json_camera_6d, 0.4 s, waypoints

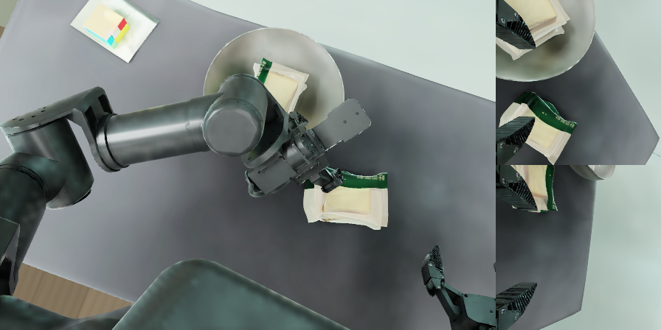R 389 152 749, 16 -68 72, 98 19 -4, 105. L 137 -32 802, 39 -12 91, 53 84 -12, 100. Camera 947, 0 -16 -99
{"right": {"position": [0.389, 0.152, 0.749], "rotation": [0.103, -0.714, -0.693, 0.982, 0.185, -0.044], "gripper": 0.105}, "left": {"position": [0.137, -0.032, 0.802], "rotation": [0.752, -0.533, -0.387, 0.533, 0.838, -0.120], "gripper": 0.100}}

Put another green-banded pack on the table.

{"right": {"position": [0.389, 0.152, 0.749], "rotation": [0.104, -0.714, -0.693, 0.982, 0.184, -0.043], "gripper": 0.105}, "left": {"position": [0.084, -0.087, 0.813], "rotation": [0.449, -0.825, -0.342, 0.864, 0.499, -0.070], "gripper": 0.100}}
